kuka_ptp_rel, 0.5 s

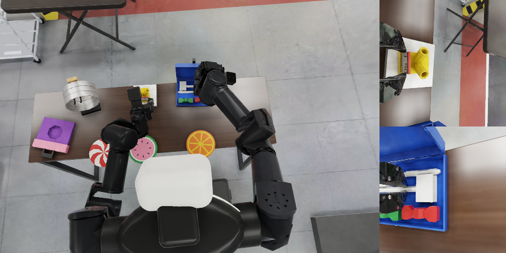R joints -57 -10 54 -49 -159 -30 -66, 592 -101 37, 10 24 -97, -99 11 -7, 10. L joints -14 10 -16 -103 44 59 42, 558 138 74, 71 3 -71, 3 -100 -1, 39. Camera 38 -32 1269, 30 -2 -95, -11 -99 -1

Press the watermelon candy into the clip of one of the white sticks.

R: PTP_REL {A1 0.12, A2 -0.15, A3 -0.01, A4 -0.35, A5 0.02, A6 -0.16, A7 -0.05}
R: GRIP(0.0)
L: PTP_REL {A1 -0.06, A2 0.04, A3 -0.08, A4 0.07, A5 0.15, A6 -0.08, A7 0.13}
L: GRIP(0.0)
